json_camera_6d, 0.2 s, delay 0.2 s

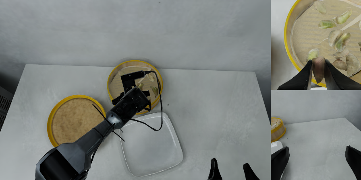R 309 244 564, 11 -75 65, 99 15 1, 102. L -26 28 726, -14 1 99, 96 -25 13, 19. Camera 777, -1 -43 -90
{"right": {"position": [0.309, 0.244, 0.564], "rotation": [0.106, -0.641, -0.760, 0.988, 0.153, 0.009], "gripper": 0.102}, "left": {"position": [-0.026, 0.028, 0.726], "rotation": [-0.246, -0.969, -0.028, 0.960, -0.247, 0.132], "gripper": 0.019}}

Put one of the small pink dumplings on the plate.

{"right": {"position": [0.309, 0.244, 0.564], "rotation": [0.106, -0.641, -0.760, 0.988, 0.152, 0.009], "gripper": 0.102}, "left": {"position": [-0.016, 0.025, 0.702], "rotation": [-0.218, -0.974, -0.061, 0.970, -0.223, 0.093], "gripper": 0.014}}
